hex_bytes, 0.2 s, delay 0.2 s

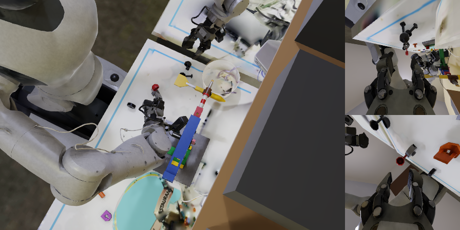R -67 1092 395, -2 49 87, -57 71 -42, 42. L 71 1088 584, -56 69 -46, 56 -10 -82, 44. Camera 1199, 0 96 29, 100 0 0

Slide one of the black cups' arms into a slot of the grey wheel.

800800800800800800A2C83B8047FF7AD81D76BA35
